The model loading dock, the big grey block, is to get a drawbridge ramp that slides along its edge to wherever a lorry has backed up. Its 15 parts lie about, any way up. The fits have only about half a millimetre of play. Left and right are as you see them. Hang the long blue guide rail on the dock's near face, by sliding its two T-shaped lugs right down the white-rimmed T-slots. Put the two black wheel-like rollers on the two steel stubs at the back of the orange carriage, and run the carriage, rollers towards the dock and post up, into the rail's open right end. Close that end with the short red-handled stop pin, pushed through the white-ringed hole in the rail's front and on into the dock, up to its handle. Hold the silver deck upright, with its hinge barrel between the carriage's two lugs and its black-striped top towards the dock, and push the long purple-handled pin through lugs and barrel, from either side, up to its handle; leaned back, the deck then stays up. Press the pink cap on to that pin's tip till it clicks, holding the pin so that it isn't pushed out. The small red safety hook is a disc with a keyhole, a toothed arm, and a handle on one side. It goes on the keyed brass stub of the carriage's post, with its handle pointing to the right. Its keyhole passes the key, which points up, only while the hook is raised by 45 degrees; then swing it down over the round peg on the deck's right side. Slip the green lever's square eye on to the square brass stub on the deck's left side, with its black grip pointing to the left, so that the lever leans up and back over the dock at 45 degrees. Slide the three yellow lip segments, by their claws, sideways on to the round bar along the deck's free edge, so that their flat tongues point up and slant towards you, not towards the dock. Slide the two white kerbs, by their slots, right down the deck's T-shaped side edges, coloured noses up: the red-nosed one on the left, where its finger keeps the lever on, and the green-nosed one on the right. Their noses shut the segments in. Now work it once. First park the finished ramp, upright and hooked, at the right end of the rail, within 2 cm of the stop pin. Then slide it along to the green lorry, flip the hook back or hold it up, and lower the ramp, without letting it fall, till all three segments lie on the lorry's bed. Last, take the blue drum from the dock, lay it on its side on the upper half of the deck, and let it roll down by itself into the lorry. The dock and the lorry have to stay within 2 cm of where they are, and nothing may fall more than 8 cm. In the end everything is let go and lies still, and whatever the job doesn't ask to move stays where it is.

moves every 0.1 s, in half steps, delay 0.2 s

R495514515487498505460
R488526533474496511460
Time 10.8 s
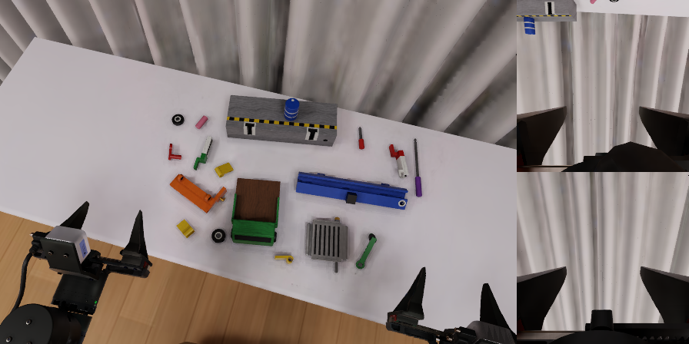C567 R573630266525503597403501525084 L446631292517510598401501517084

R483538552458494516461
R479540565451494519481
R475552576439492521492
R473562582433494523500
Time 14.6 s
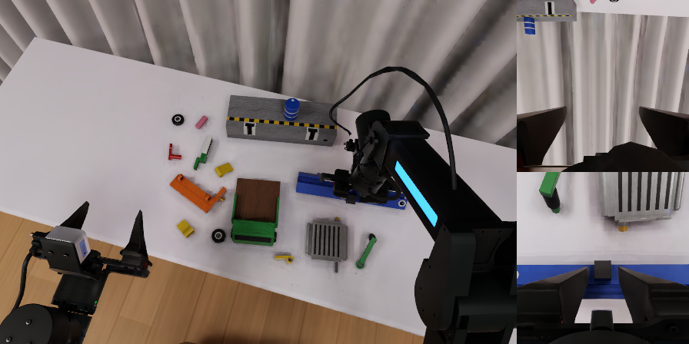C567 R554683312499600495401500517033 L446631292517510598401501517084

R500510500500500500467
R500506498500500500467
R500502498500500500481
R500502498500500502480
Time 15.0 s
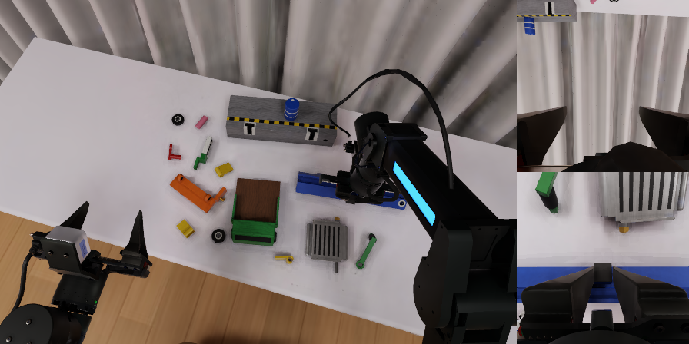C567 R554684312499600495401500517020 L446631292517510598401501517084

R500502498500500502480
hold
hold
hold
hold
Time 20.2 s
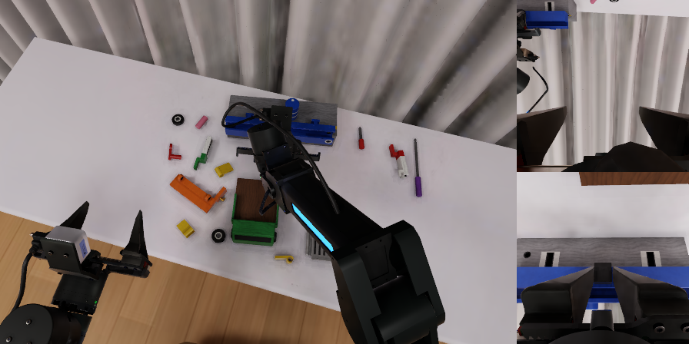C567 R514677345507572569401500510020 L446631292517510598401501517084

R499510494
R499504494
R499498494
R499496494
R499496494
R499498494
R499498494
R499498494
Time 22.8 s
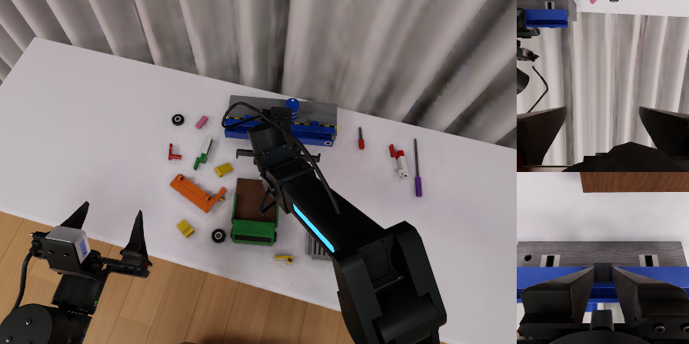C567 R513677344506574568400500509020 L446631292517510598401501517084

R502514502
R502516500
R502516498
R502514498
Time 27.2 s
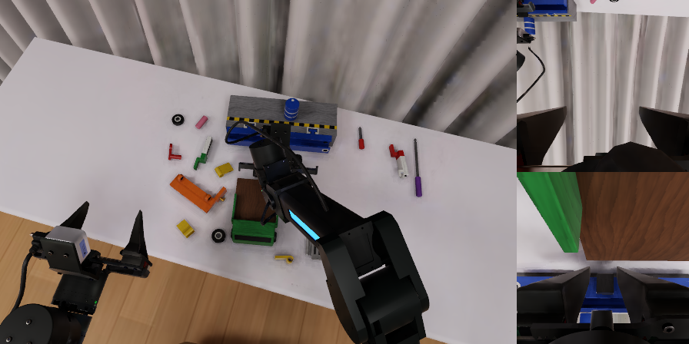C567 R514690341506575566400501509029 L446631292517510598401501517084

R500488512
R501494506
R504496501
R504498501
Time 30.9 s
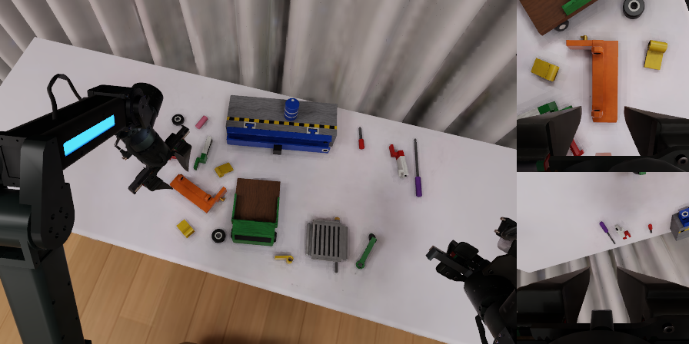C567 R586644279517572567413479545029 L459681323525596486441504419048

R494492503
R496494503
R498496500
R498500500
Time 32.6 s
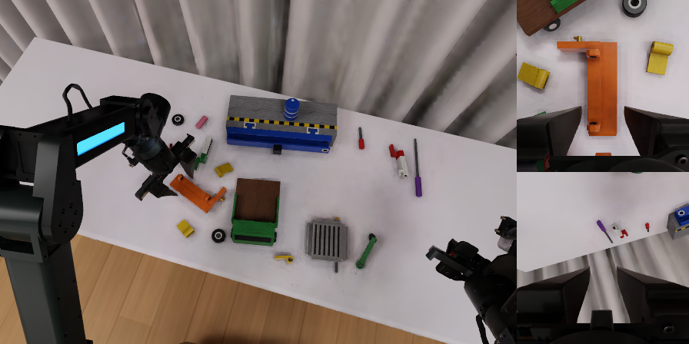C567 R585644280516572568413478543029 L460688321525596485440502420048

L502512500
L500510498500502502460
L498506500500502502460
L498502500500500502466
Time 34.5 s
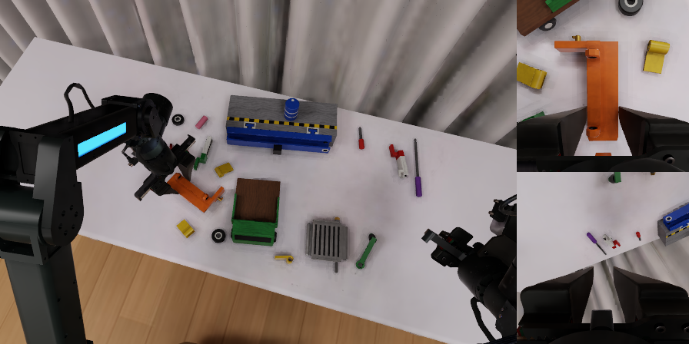C567 R580644284504580560418468547021 L460686321521597485438502421035

R417512534442522560500 L562404505533528469490
R416512530435524557500 L598418500536534465490
R418512527432526549500 L623436495536536463490
R421512525429526544500 L628444499534534463490
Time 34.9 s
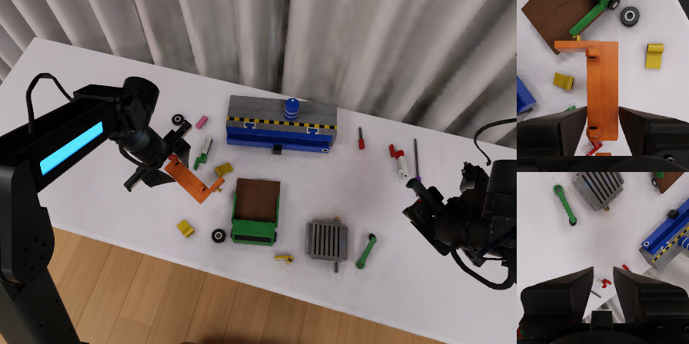C567 R565646294476591534437459566021 L464670322530595498430521431035

R428510519433526535500 L630452498532530464490
R435510514436524528500 L631456496530530464490
R451522497456516516500 L633466496526526467490
R463538485475510509500 L633474496525524469490
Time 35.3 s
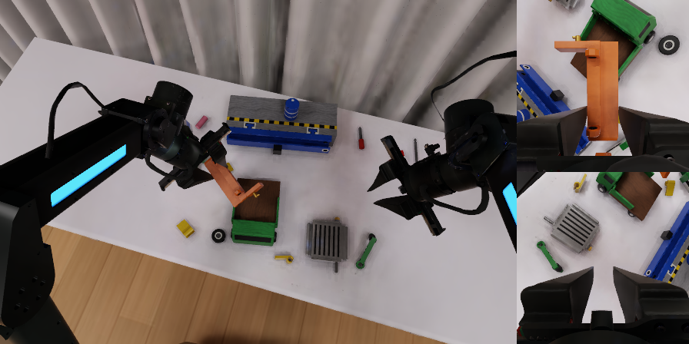C567 R552647303456590504456475586021 L486664320547588508424545453035

R481526485488504502500 L631484492519522470490
R493512495494502501500 L626494489515520473490
R499504494 L612500489512518477490
R499504494 L602496493512514477490
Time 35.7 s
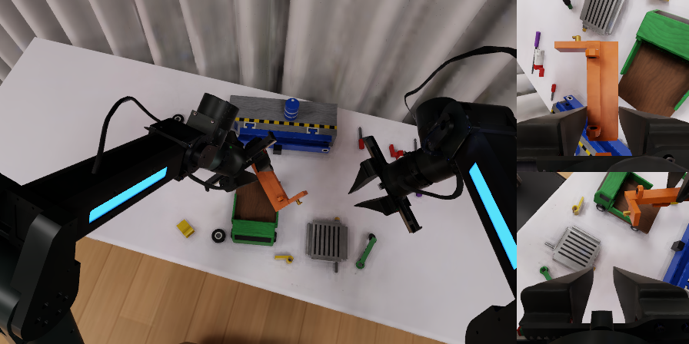C567 R546652302452587495462484591021 L509663318560580511425560471035

R499502492 L583494497509512480490
R499502492494502501500 L569492497507510482490
R501502492 L543486500504506487490
R501502496 L523482502502504489490
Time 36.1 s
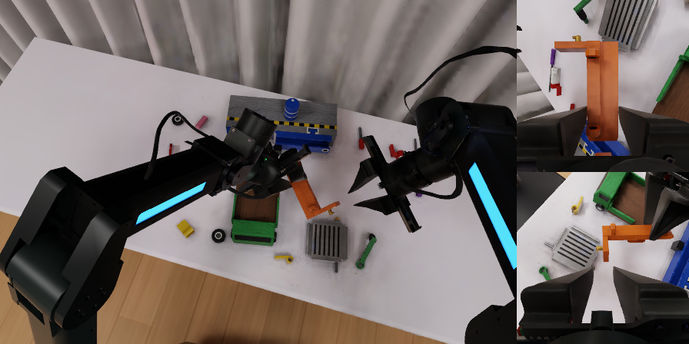C567 R546652302452587495462485591021 L526667316566574511428567480035

L511480504502504491490
L509482504502504491490
L509482504502504491490
L509482504502504491490
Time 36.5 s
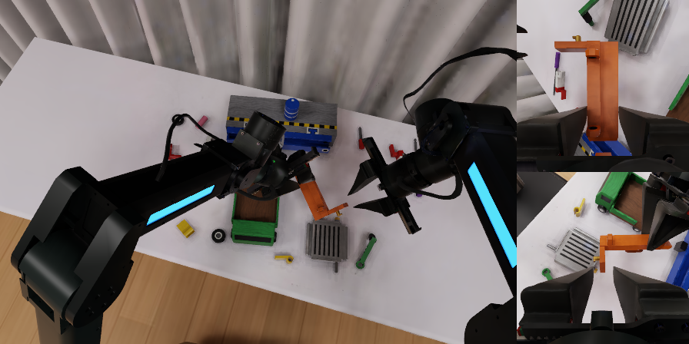C567 R546652302451587493463486592021 L529667316567573511429568481035

L506486501501504494490
L504490499
L502494500
L500496500
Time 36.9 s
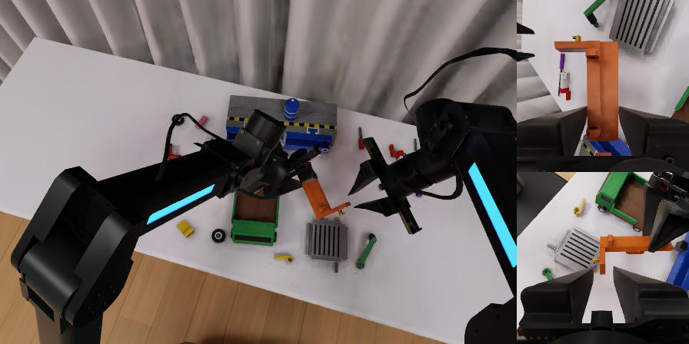C567 R546652301451587493463486592021 L530665316569571510431570482035

L500496500
hold
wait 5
R496508499
R493518497
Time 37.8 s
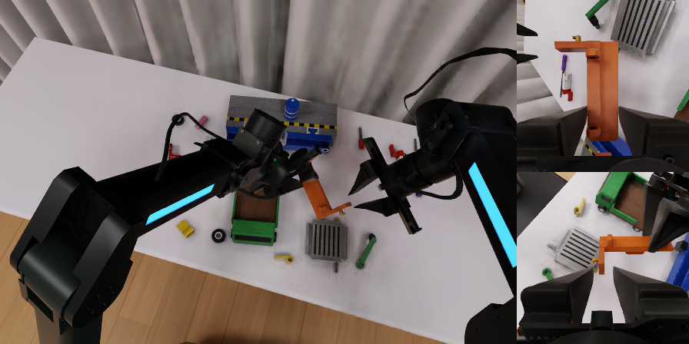C567 R546652301451587493463486592021 L530665316570571510431570483035

R491524496498498502500
R489522498
R492516499
R492514499
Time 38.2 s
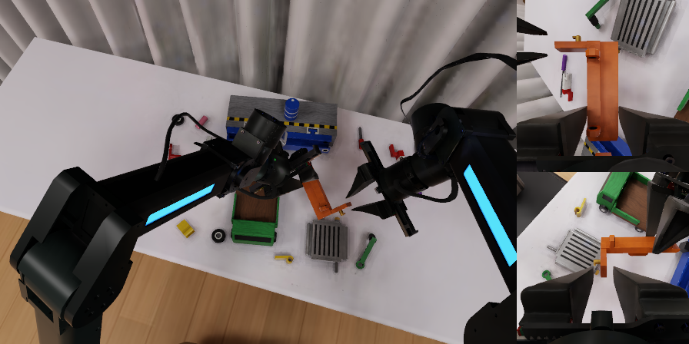C567 R545655301451587492463487592021 L530665316570571510431570483035

R492514499
R489514498
R492512499
R492512499
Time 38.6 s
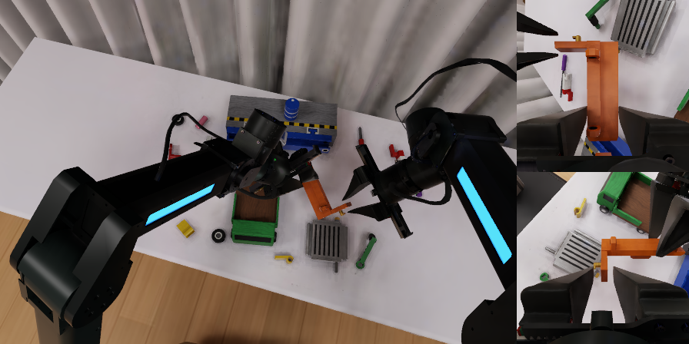C567 R544658301450586492463487592021 L530665316570571510431570483035

R492512499
R492512499
R494508501500500500479
R496506501500500500479
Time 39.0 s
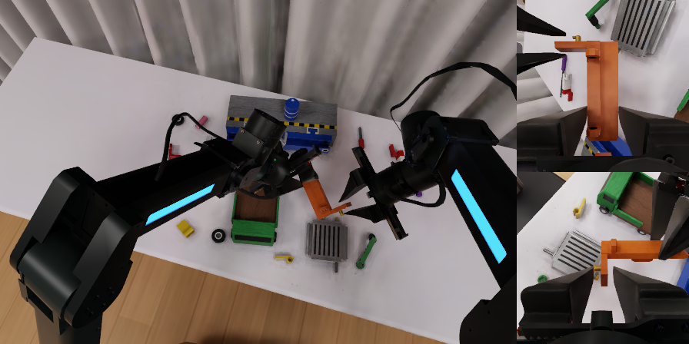C567 R543659300450586492463487592021 L530665316570571510431570483035

R498504498500500500491
R498504498500500500493
R498502498500500500493
R500502498500500498493
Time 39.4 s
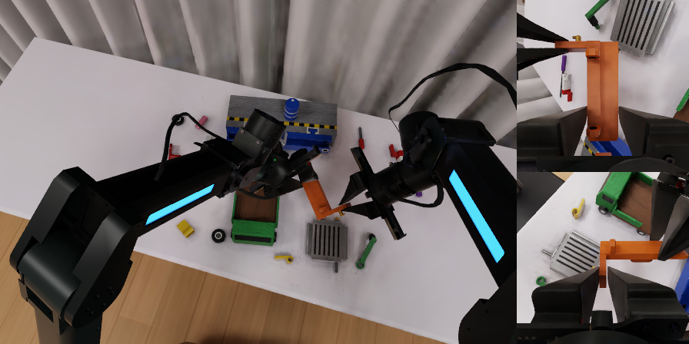C567 R542660301450586492463487592008 L530665316570571510431570483035

hold
hold
hold
hold
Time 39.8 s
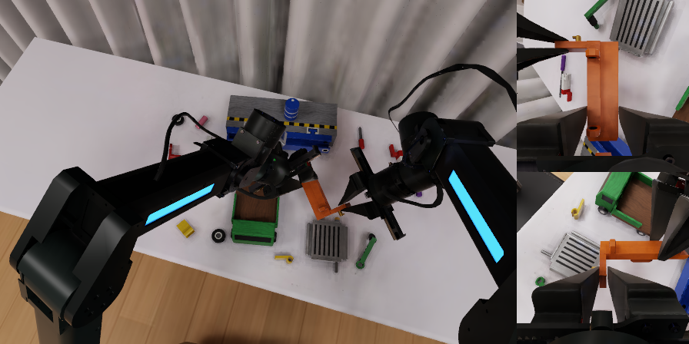C567 R542660301450586493463486592008 L530665316569571510431570483035

L502498502500500498514
L502498502500500498511
L502498502500500500509
hold
L498504500
L498504500
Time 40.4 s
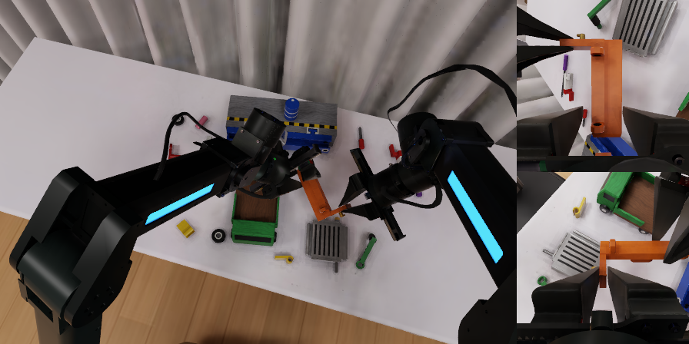C567 R542661300451587492463488592008 L530664316570570510431571483045

L490496500
L484490499
L481484495
L480482493
L478486490
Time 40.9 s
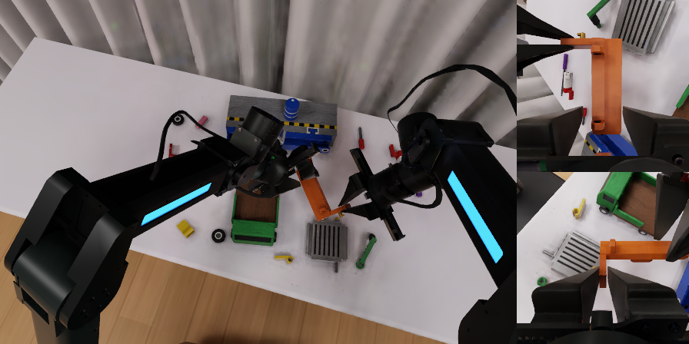C567 R542660300451587492463488592008 L529663316570571510431571483045

L475492486
L483498487
L492502489
L496508491
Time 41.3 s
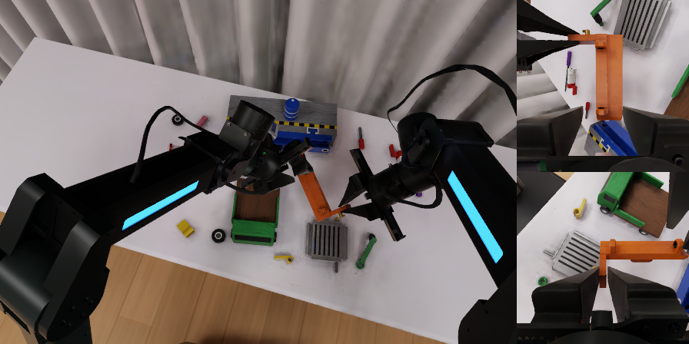C567 R542660300451587492463488592008 L525659317570570512432571483045

L496508491
L496508491
L496508491
L499506492
L499502496
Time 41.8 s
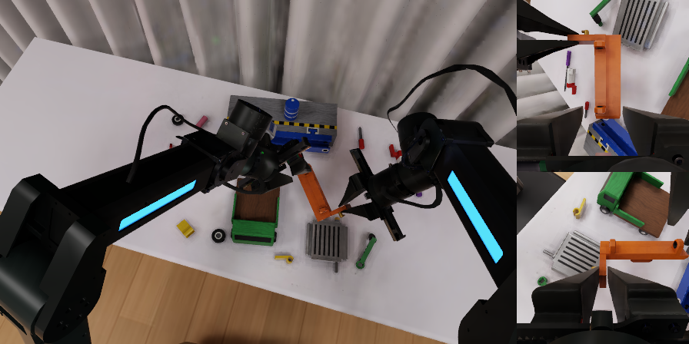C567 R542660300451587492463488592008 L525659316570571511431571483045

hold
hold
hold
hold
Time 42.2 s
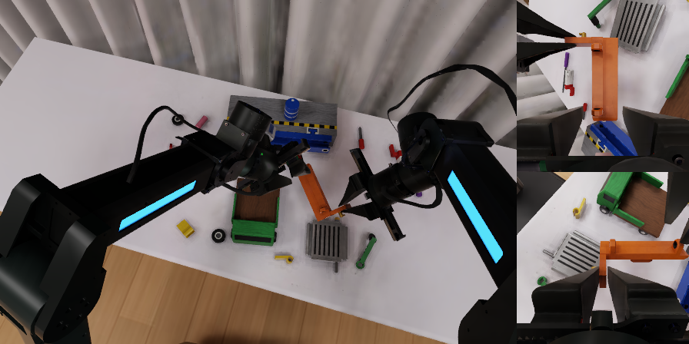C567 R542660300451587492463487592008 L524659316570571510431570483045

L489490498
L477482496502498500500
R501502506509490504493 L452480495504492501500
R504504509516480507493 L436486498509486504500
R507510515527466511493 L413486500514476508500
R509514517533458514493 L398484501518472509500
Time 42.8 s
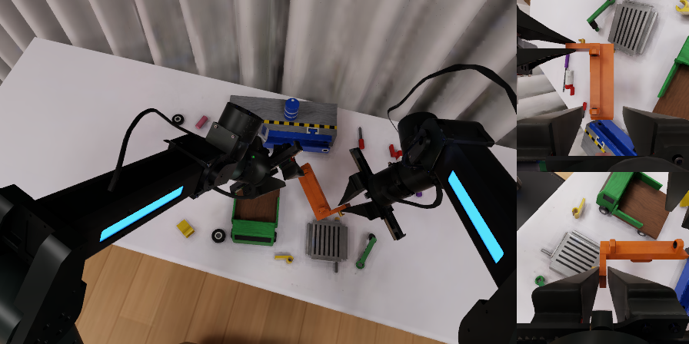C567 R542660301450586493460484590008 L519657313569571512431570482045

R508516521544450516493 L386482501518468511500
R508514523548446518493 L381482504518466511500
R508516523552444517493 L378482500519466513500
R508516523556444516493 L378482500519466515500
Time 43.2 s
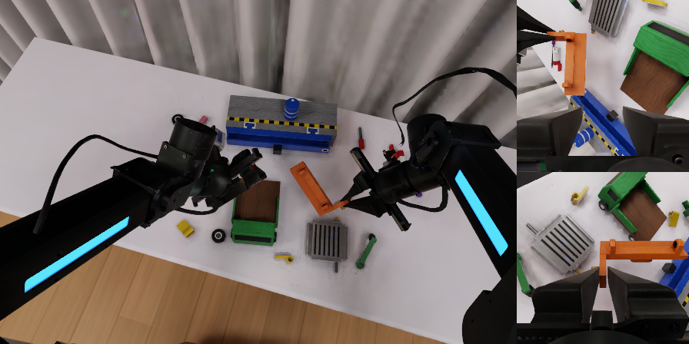C567 R544662304443582498441462571008 L500654311562573529430568477045

R509514525560444515493 L378480498517466515500
R507516525559446513493 L375480497517466515500
R507516525561448511493 L375484495513466518500
R505514526563448511493 L375486493512466518500
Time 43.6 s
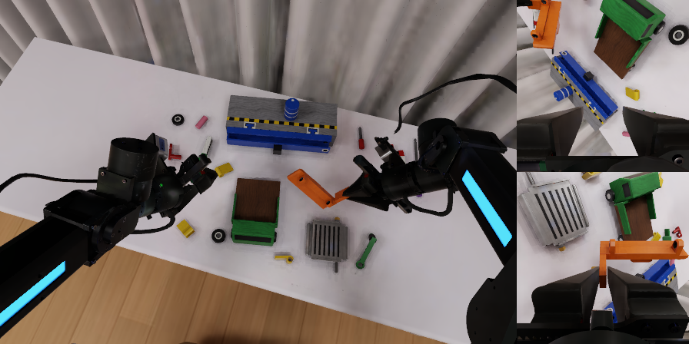C567 R546665309436576504428438532008 L477650310547573549431565469045

R505512526565450510493 L377484492512466518500
R507512525565452510493 L376484490510466519500
R507510525567454508493 L390486490508470519500
R507512525569454508493 L402488490507474517500
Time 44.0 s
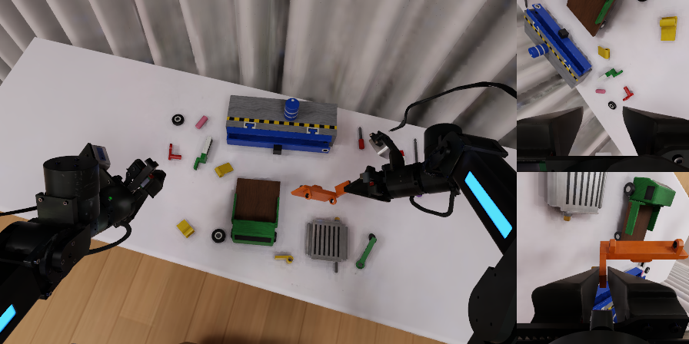C567 R548668313429570511429431484008 L454647309528572563432561459045

R505510526568456506493 L421490492505480513500
R505510526568460506493 L436492496504484511500
R502506524562466503493 L463494497503490508500
R502504522556470504493 L482496499503494504500
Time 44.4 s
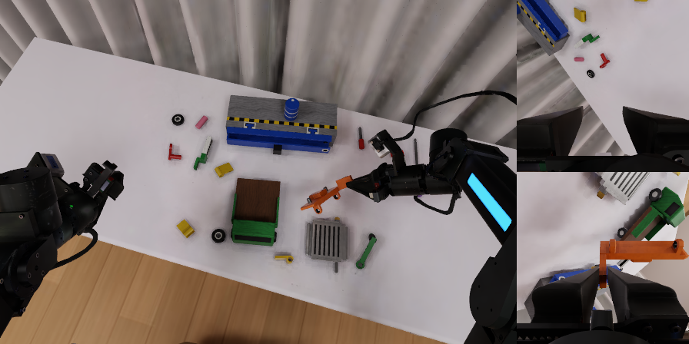C567 R550671317424562518441445441008 L438644307512572569434557452045

R501504516545476504493 L492498501
R500504512537480503493 L494498501
R499500506523488504493 L494498501
R496498503511494504493 L496498503
